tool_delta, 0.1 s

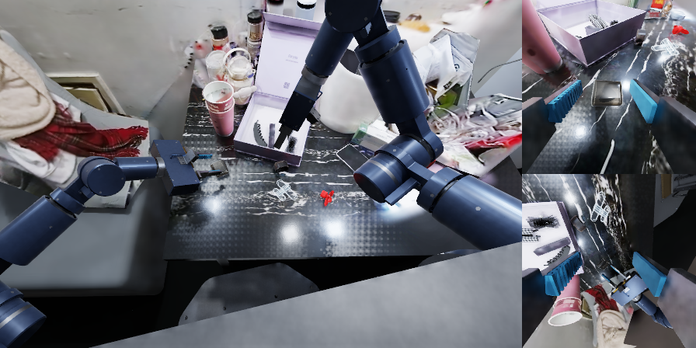R 59 479 369, -30 94 -16, -33 -26 -91, 62. L -137 652 389, 72 57 40, 49 -1 -87, 60. Base. Head -12 62. Camera 705, 1 88 48, 100 -2 0

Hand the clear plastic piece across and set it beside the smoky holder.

R500500501500500510499 L503500497500500500499 B500500500 E500499
